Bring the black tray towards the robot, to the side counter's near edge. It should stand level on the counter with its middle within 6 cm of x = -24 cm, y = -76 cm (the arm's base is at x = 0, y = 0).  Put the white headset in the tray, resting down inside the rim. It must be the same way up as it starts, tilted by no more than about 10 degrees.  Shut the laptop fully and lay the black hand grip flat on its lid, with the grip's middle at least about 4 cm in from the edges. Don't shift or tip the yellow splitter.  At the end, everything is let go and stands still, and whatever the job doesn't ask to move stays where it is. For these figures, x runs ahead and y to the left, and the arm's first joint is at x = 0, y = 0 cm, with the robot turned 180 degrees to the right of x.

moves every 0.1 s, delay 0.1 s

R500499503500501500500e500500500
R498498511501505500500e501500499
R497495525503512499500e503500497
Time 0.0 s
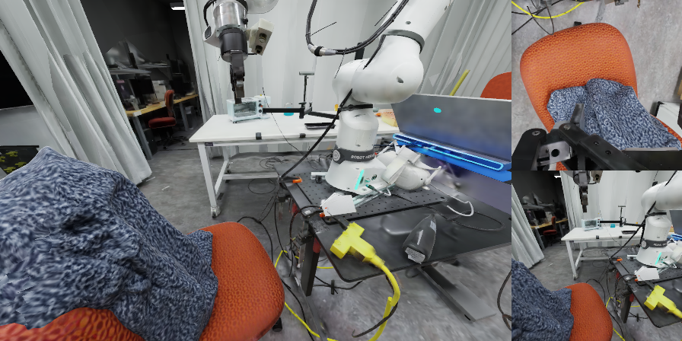C529 R487519382505596473517472405088e601429397

R496491542505519499500e505501494
R495487559508527499500e507501492
R497481574509533499500e509502490
R502477585510539499500e511502488
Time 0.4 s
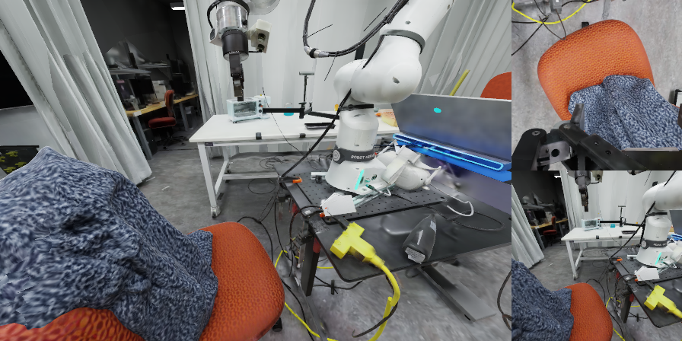C529 R486517396501597477494477403088e602429394

R509473595511544498500e512503486
R519470602512549498500e512503484
R529467607512553498500e512503482
R542465609512556498500e512503480
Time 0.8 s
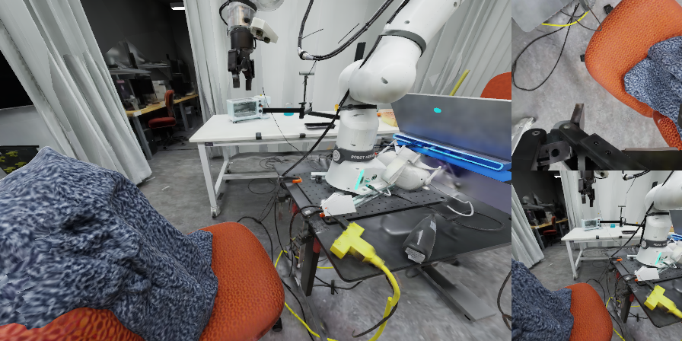C529 R489511426494599490449488415088e605429390

R554463609512558498500e510503479
R566462607512560498500e509503477
R576461601512561498500e507503477
R585461594512561499500e504503476
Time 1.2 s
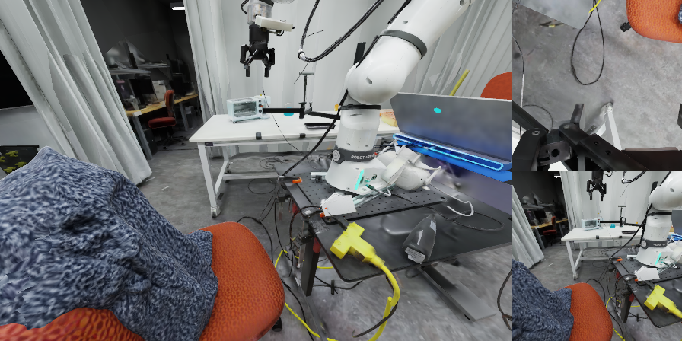C529 R507502460494600507409497458088e607430383

R591461584512559499500e503503476
R595461574512557499500e501503477
R596462562512555500500e500503478
R594464551512551500500e498502479
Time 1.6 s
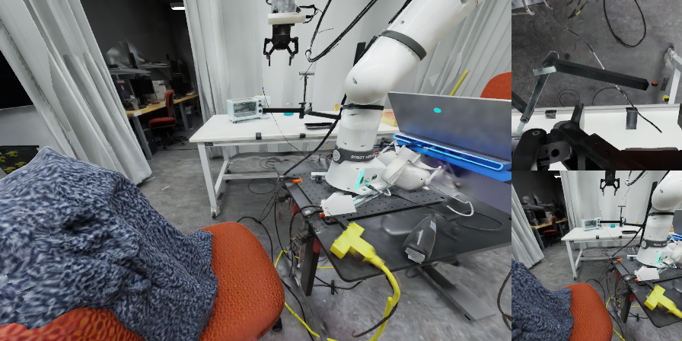C529 R534491485502598521401498516088e608431376

R589467540511546500500e497502481
R581470530510541500500e497502484
R569474521508534500500e497501487
R555479514506527500500e497501491
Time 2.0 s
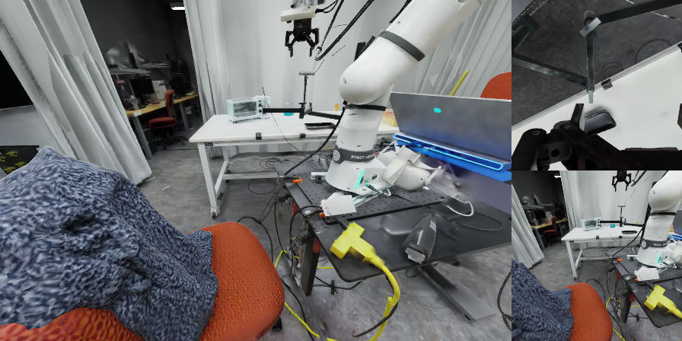C529 R559483496511595529417493556088e607432371

R538485508504519499500e498500495
R522490503502512499500e499500498
R512493501501507499500
R508494500500504498500
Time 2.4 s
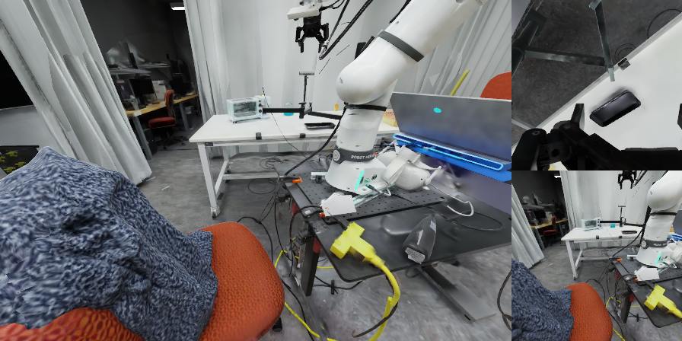C529 R567481498514594530426490566088e607432369

R508494499500503498500
R507494499
R507494499
R505495500
